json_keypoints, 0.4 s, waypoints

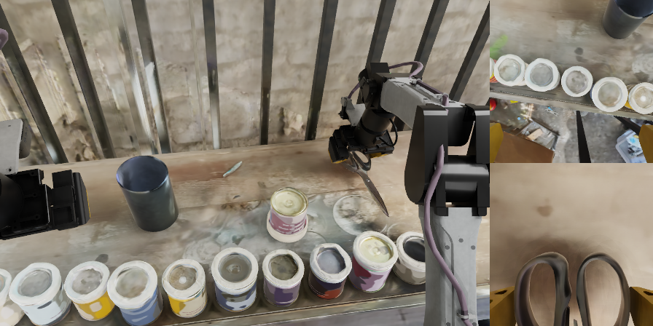R 514 -336 40, 29 -1 -96, -7 -100 -1, 73. L 271 259 304, 47 1 -88, 1 -100 0, 94. Camera -73 84 679, 69 -18 -70, -26 -97 0
{"right": {"points": [479.5, -334.1, 154.9, 517.5, -289.1, 40.5, 510.8, -382.0, 39.6]}, "left": {"points": [214.3, 258.4, 409.5, 271.8, 202.6, 303.5, 270.3, 316.3, 303.9]}}

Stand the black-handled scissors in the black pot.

{"right": {"points": [470.1, -226.6, 257.2, 532.3, -204.9, 153.6, 532.2, -256.9, 155.7]}, "left": {"points": [214.3, 258.5, 409.5, 271.8, 202.4, 303.6, 270.2, 316.4, 303.7]}}
